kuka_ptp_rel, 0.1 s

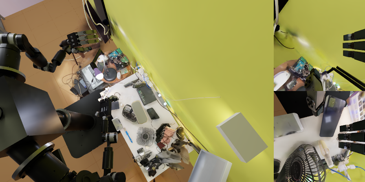R joints 107 -60 -148 -76 26 -7 -28, 264 -67 45, 30 -33 -90, -87 -48 -12, 90, tips -111 -50 140, -143 -151 132, -116 -171 136, -91 -191 129. L joints -72 -79 -159 72 -138 -111 -36, 416 444 295, 78 2 -63, 63 -1 78, 114, tips -112 41 144, -161 174 130, -136 197 129, -109 216 121. Camera 393 -329 1278, 13 22 -97, 85 -52 0

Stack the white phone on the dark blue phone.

R: PTP_REL {A1 -3.23, A2 -1.04, A3 3.19, A4 0.09, A5 -0.65, A6 -0.65, A7 -1.96}
R: GRIP(89.7)
